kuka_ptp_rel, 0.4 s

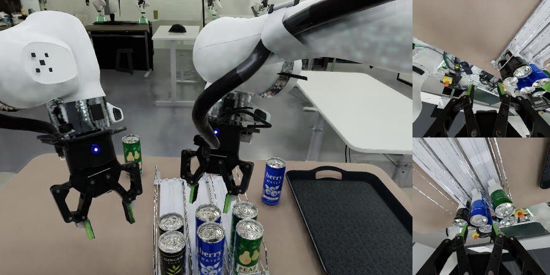R joints 18 6 21 -108 17 101 56, 361 -20 167, -36 12 -93, -34 -94 1, 62. L joints -16 -25 -13 -139 -25 103 -57, 282 149 177, -30 -23 -93, 62 -78 -1, 62. Camera -85 -15 554, 88 1 -47, 2 -100 2

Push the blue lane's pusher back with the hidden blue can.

R: PTP_REL {A1 0.33, A2 0.73, A3 0.20, A4 -1.41, A5 -0.08, A6 2.24, A7 -0.14}
R: GRIP(62.0)
L: PTP_REL {A1 0.02, A2 0.00, A3 -0.02, A4 -0.03, A5 0.02, A6 0.07, A7 0.10}
